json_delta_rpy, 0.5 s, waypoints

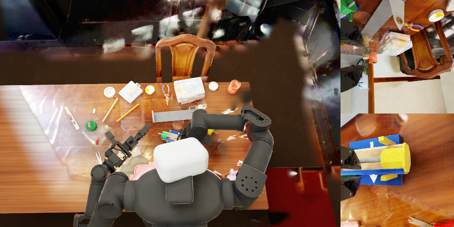R 283 -20 76, 1 27 -96, -96 28 7, 12. L 341 138 224, 72 -65 -25, 9 -28 96, 33. Camera 28 25 1325, 33 0 -94, -2 -100 0

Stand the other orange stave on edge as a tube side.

{"right": {"position": {"x": 0.2, "y": -11.0, "z": 38.7}, "rotation": {"roll": 0.0, "pitch": -0.1, "yaw": 0.0}}, "left": {"position": {"x": 0.0, "y": 0.1, "z": -0.2}, "rotation": {"roll": 0.1, "pitch": 0.0, "yaw": 0.1}, "grip": 0.37}}
